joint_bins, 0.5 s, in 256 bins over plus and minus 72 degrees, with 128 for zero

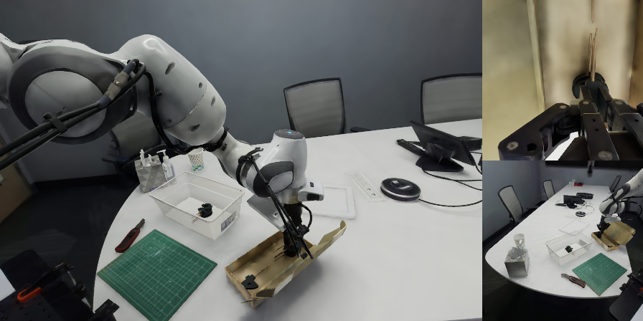R joints -30 62 4 -80 -6 143 -2, 636 -305 67, 0 1 -100, 37 93 1, 13. Camera 125 -531 631, 72 52 -46, 55 -83 -9

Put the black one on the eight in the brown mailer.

128 129 128 129 128 128 128 0
